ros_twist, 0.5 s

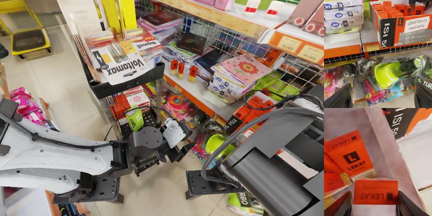R 139 -486 106, 17 -54 -82, -96 -28 -1, 44. L 122 -119 130, 43 -87 -26, -90 -44 -1, 65. Camera -83 -7 546, 62 -6 -78, -5 -100 3

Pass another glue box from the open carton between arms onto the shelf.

right_twist: {linear: {x: 0.002, y: 0.001, z: -0.008}, angular: {x: 0.03, y: 0.02, z: 0.02}}
right_gripper: {position: 0.045}
left_twist: {linear: {x: 0.000, y: 0.000, z: 0.000}, angular: {x: 0.00, y: 0.00, z: 0.00}}
left_gripper: {position: 0.066}
